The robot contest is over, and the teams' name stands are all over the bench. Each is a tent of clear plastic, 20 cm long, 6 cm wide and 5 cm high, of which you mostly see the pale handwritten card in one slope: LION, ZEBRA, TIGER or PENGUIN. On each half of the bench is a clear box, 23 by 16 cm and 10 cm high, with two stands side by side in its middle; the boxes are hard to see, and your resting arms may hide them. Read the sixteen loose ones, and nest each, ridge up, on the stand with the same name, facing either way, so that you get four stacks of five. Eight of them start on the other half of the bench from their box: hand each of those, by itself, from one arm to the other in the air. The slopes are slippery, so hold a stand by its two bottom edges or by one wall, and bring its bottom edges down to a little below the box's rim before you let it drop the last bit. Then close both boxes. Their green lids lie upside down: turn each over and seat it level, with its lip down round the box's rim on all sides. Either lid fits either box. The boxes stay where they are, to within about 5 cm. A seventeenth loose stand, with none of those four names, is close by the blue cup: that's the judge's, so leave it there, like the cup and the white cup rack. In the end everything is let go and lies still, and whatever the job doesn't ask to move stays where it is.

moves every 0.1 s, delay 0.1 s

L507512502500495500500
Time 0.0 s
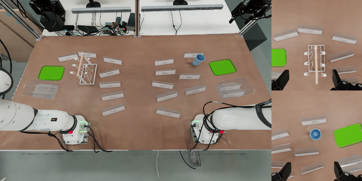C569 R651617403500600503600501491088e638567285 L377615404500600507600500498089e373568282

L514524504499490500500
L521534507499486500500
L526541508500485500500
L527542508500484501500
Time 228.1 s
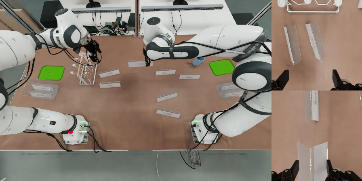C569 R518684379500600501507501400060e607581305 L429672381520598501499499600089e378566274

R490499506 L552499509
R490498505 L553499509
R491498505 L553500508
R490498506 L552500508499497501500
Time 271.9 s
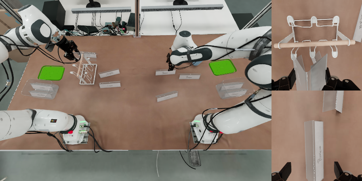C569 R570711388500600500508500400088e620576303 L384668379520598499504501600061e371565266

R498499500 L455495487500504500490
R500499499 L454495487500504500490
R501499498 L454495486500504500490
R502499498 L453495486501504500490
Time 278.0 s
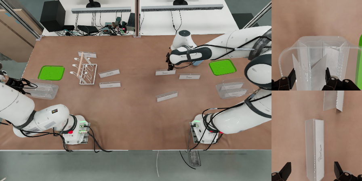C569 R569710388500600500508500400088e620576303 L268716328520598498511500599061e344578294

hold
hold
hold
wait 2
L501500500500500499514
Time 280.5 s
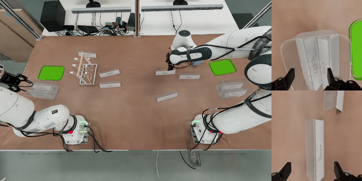C569 R569710388500600500508500400088e620576303 L271702333519598493525502597070e348574288

L547439513503527502500
L548443512503528502500
L548445512503529501500
L547447512503530501500
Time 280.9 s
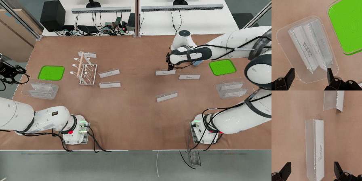C569 R569710388500600500508500400088e620576303 L282683339516598489549502587070e356568276

L547458511503529501500
L546468511503527502500
L540479508503523502500
L543490506503522501500
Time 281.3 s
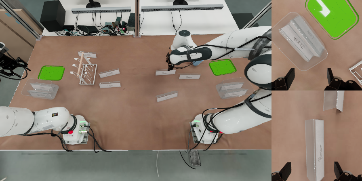C569 R569710388500600500508500400088e620576303 L295670345512599488570501572070e361566266

L545496505502522501500
L546500505502521501500
L549500505502522501500
L550500505503522501500
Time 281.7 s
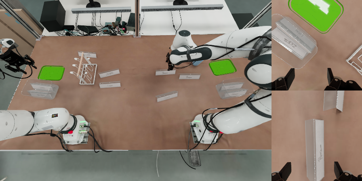C569 R569710388500600500508500400088e620576303 L307668350509599487582500557070e363566262

L547500504503522502500
L548500503504522502500
L548500503504523502500
L546500503505522501500
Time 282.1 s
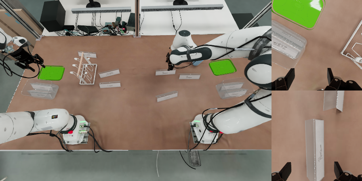C569 R569710388500600500508500400088e620576303 L321668353507599485591500541070e365565259

L546501503505522501500
L546501502505522501500
L545501502505522502500
L547501502505522502500
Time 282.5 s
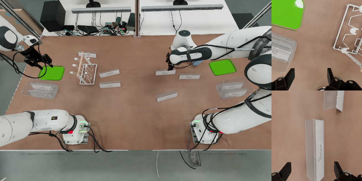C569 R569710388500600500508500400088e620576303 L335668355504599485597499522070e367565256

L547501502505523501500
L545501501505522501500
L545501501505522501500
L547502501506522500500
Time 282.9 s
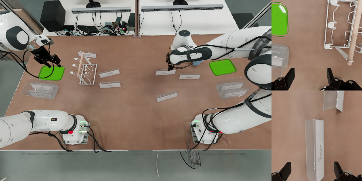C569 R569710388500600500508500400088e620576303 L349668358501599486600499503070e368565254

L546502501506521500500
L547501501505522499500
L548501500505522499500
L547501501505521498500
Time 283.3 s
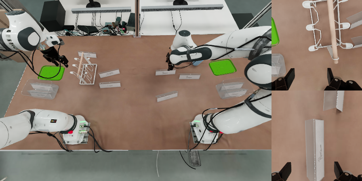C569 R569710388500600500508500400088e620576303 L362668359497599488599500483070e368566253

L549501500505521498500
L551501499505521497500
L550501498504521496500
L552501496504521496500
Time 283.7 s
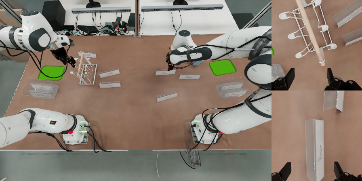C569 R569710388500600500508500400088e620576303 L376668361494599490593502464070e369565253

L552502495504521495500
L551502495503520495500
L551505494503521495500
L551507494503522496500
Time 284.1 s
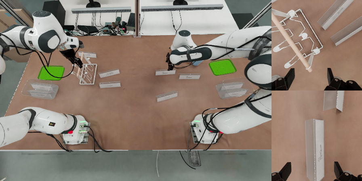C569 R569710388500600500508500400088e620576303 L390667361494600493585501447070e369565253

L548508494503520496500
L546518494502521496500
L543527494502522495500
L537530494501520495500
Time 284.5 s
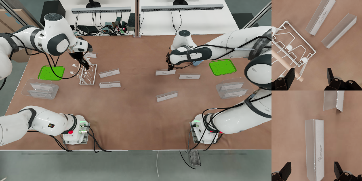C569 R569710388500600500508500400088e620576303 L403669359494600496572502431070e370565254

L534536493501519496500
L532540493501519496500
L531541492501520496500
L532542491501520496500
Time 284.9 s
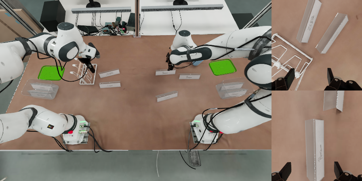C569 R569710388500600500508500400088e620576303 L412678358494600497558501419070e371565258

L532543491500521496500
L531541491500520496500
L531542491500520495500
L531541491501520495500
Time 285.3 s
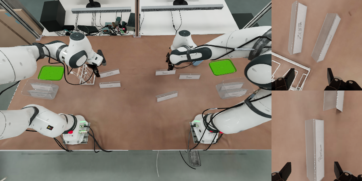C569 R569710388500600500508500400088e620576303 L420690357495600498541501409070e375565265

L529539491501519496500
L523529492500514496500
L520524493500512497500
L517520494501511496500
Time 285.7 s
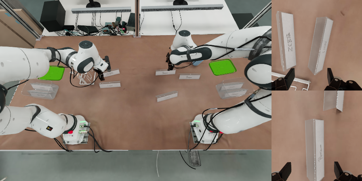C569 R569710388500600500508500400088e620576303 L427701355496600499526500403070e379566272

L516518495501511496500
L515516495501510497500
L513515494501508497500
L512512494501507497500
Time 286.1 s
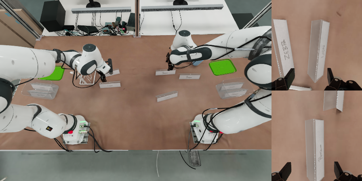C569 R569710388500600500508500400088e620576303 L430706355497600499518500402070e381567276

L511511495501507497500
L510510495501507497500
L510510495501506497500
L509509495501506497500
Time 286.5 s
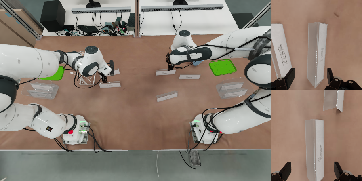C569 R569710388500600500508500400088e620576303 L432708355498600499513500401070e383567278

L508507495501504498500
L506504496501503498500
L505502497501503498500
L505501497501503498500
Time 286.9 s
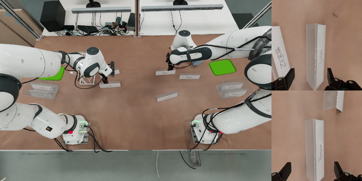C569 R569710388500600500508500400088e620576303 L433710354498600499511499401070e384568279

L505501498501503498500
L504501497
L502502497
L500502497
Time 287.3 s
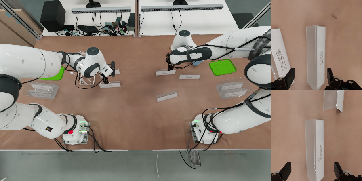C569 R569710388500600500508500400088e620576303 L435710354499600500508500400070e384568279

L499501498
L498500499
hold
hold
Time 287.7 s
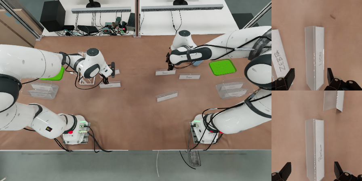C569 R569710388500600500508500400088e620576303 L435711353499600500508500400070e384568279

hold
hold
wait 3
R501515500 L501513498500500500519
R501529500 L501527497500500499519
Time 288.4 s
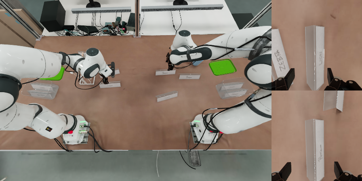C569 R569710388500600500508500400088e620576304 L435711353500600500508500400070e384568280

R501542500 L502540496500500500519
R501548500 L502546497499500500506
R500541502 L502540499
R499536503 L502535502
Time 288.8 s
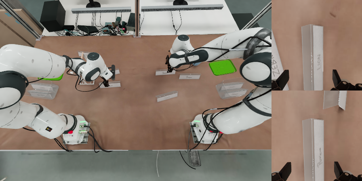C569 R570719387499600500508500400088e618579307 L435719352501600500508500400089e387570284

R499529503 L502529503
R498524504 L503524504
R498521504 L503521505
R498519505 L504518505
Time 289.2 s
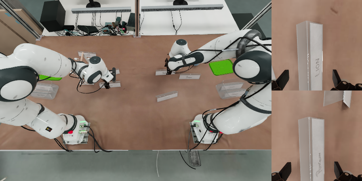C569 R570727387499600500508500400088e617582311 L435727351502600499508499400089e390572290

R498515505 L504514506
R498514505 L504513506
R497514505 L503513507
R497515506 L503514506
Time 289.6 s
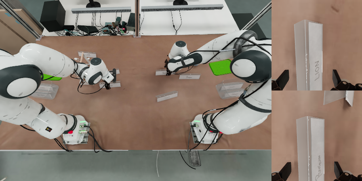C569 R570730387499600500509500400088e616584313 L435730351502600499508499400089e392574293

R497516506 L502515506
R497514506 L503513506
R497511506 L503511506
R497508506 L503508506
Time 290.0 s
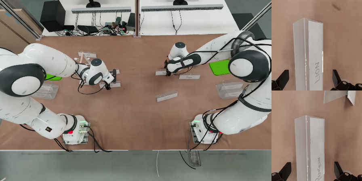C569 R570733386499600500509500400088e615585314 L435733351502600499508499400089e393575294

R497506506 L503506506
R497506506 L503505506
R498505504 L503505505
R499503502 L502505504
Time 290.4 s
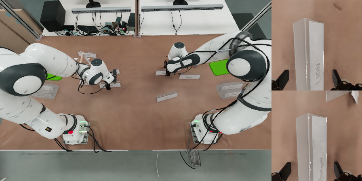C569 R570734388500600500508500400088e615586315 L435733352501600500508499400089e393576295

L502504503
L501503501
R501498499
R501498498
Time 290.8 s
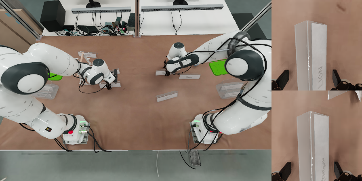C569 R569735388500600500508500400088e614587316 L436735353500600500508500400089e394577297

R501498498 L499498499
R501498498 L499498499
R501498498 L499498499
R501498498 L499498499
R501498498 L499498499
R501498498 L499498499
R501498498 L499498499
R501498498 L499498499
R501498498 L499498499
R501498498 L499498499
R501498498 L499498499
R501498498 L499498499
R501498499 L499498499
R501498499 L499498499
hold
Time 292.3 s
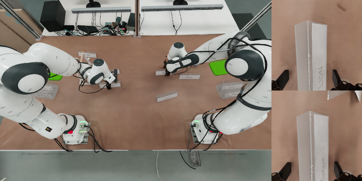C569 R569735388500600500508500400088e614587316 L436735353500600500508500400089e394577297

hold
hold
hold
hold
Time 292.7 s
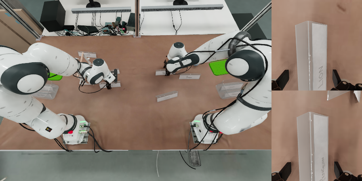C569 R570734388500600500508500400088e614586316 L436734353500600500508500400089e394576297

hold
hold
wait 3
R500500500500500500460 L500500500500500500460
R500501500500500500460 L500500500500500500460
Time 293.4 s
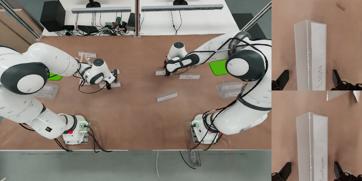C569 R570735388500600500508500400088e614586316 L435735352500600499508499400089e394576297

R500501500500500500460 L500500500500500500460
R500500500500500500460 L500500500500500500460
R500501500500500500460 L500500500500500500460
R500501500500500500460 L500500501500500500460
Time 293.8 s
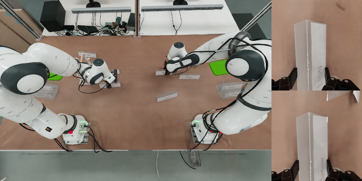C569 R570734388500600500508500400060e614586316 L435735352500600499508499400060e394576297

R499501500500500500460 L500500501500500500460
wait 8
R500487501 L500478501
R500473501 L500456501
R500453500 L496438500500496500490
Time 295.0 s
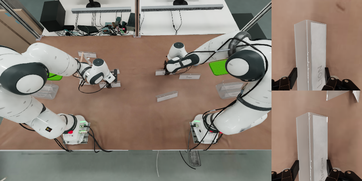C569 R570734388500600500508500400060e615586315 L435733352500600499508499400060e393575295

R501436499 L492428498500492499490
R501425498 L484429495500484498490
R500421495 L477436491500477498490
R511428492499498502490 L472443488500473498490
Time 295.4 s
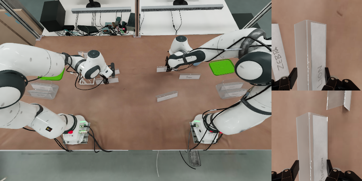C569 R571718390502600501507501400060e617579308 L432713355498600500517501401060e385569281

R522436490499497502490 L471446488499472497490
R535457488498496503490 L474453489499474497490
R545475488498497503490 L477458491499476497490
R546487489498497503490 L482465492499479497490
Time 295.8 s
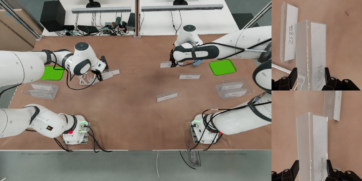C569 R577700388503600502508501400060e622572296 L422697353497600501542502409060e376565265

R546494490498497503490 L483469492499480496490
R544496490499497503490 L483471493499480496490
R541495492499497503490 L483473494499481496490
R541494492500497504490 L481474494499480496490
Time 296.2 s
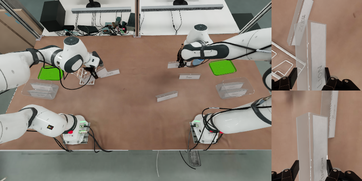C569 R592699386503600500509500400060e627569291 L414687352496600501560503420060e371565255

R542493493501496504490 L480475494500480495490
R540492493501496504490 L481477494500481495490
R541492492501497504490 L479478493500481495490
R541492492501497504490 L478479493499480495490
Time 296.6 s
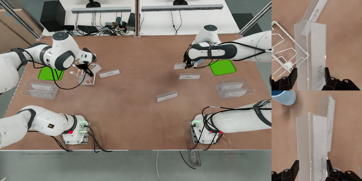C569 R606699384504600499510499401060e630568287 L405680351496600501574503433060e368566247

R540493492502497504490 L479481494499481495490
R541493491502497504490 L477483494500481496490
R541493490502497504490 L476485495500480496490
R539493490502497504490 L476487495500481496490
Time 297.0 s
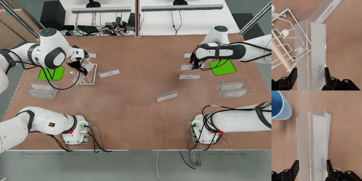C569 R619699381503600498511498401060e633567283 L395675350496600500586503449060e367568241

R540492490502496504490 L473488495500481496490
R541492489502496504490 L471490496501481496490
R539492490502497503490 L471491496501482496490
R540492489503497503490 L468493496501482497490
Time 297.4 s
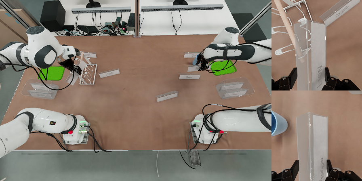C569 R633698378502600498512498401060e636566279 L385672348498600499595502467060e367569235

R541492488503496503490 L466494496501481497490
R540492488503496502490 L466495497501482498490
R542492486503496502490 L464497498501482499490
R543492486503496501490 L462497498501482499490
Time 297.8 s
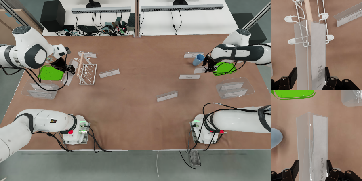C569 R645698373501600498512498401060e639565276 L374671347499600499599500487060e369570232

R542492486503496501490 L463498498501483499490
R544492485503496500490 L462497498501482499490
R545492484503496500490 L460497498501481500490
R543492484503496500490 L462497498501482500490
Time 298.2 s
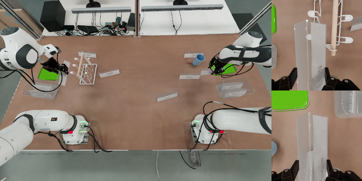C569 R657698368500600498513498401060e641565272 L362671346500600499600500506060e371571230

R544491483503497500490 L461497499501482500490
R545491482503497500490 L460497499501482500490
R543491482502497499490 L461496501501483500490
R543491480502496499490 L460496503501482500490
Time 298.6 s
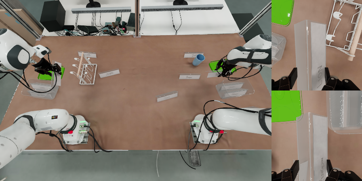C569 R670697363499600498513498401060e642565269 L349671343500600499597501525060e373571230

R543491479502496499490 L458495505501482500490
R541491479502496500490 L459496507501482500490
R542490478502497500490 L457497508500482500490
R543490476502497500490 L455499509500481500490
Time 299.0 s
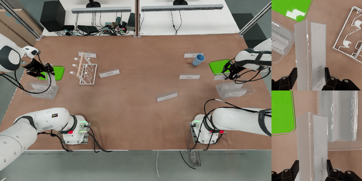C569 R682697357499600499513499401060e644565266 L338671340500600500590500543060e375571231

R541490476502497500490 L455500511500482500490
R541490475502496500490 L454503512500482500490
R541490473501496499490 L453504512500482500490
R540490474501496499490 L454505512499482501490
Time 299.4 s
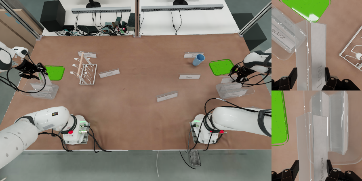C569 R694697350499600499513499401060e645565264 L326670339501600501580499560060e376569234

R540489474501497499490 L454508511499482501490
R541489473501497500490 L454510511499481501490
R541488475501497500490 L455512511499482501490
R541497476501496499490 L454515510499481501490
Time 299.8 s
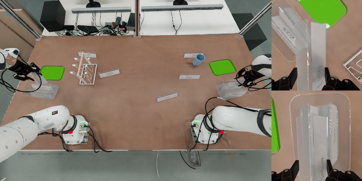C569 R704697342499600500513500401060e646565262 L315672338501600500567499574060e374568240

R541505477501496499490 L453518510500480501490
R537509481500496499490 L457518511500482501490
R530523489500497498490 L458521510500482500490
R523536495500497498490 L459523511500482500490
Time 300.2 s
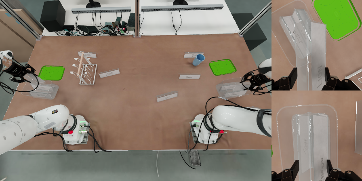C569 R713698334498600501514501401060e648565262 L304677337500600500551500586060e371566248

R516544500 L461524511500482500490
R513540501 L460528512500481499490
R513532501 L460533512500479499490
R513521503 L464531513501481499490
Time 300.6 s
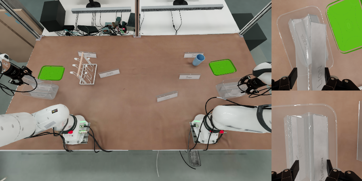C569 R715709332499600500514501401060e650566271 L294683336499600499535501594060e367565255

R512513505 L468537514501483499490
R511509505 L471541514501485499490
R511506506 L475540514501487499490
R510505506 L480542513501491499490
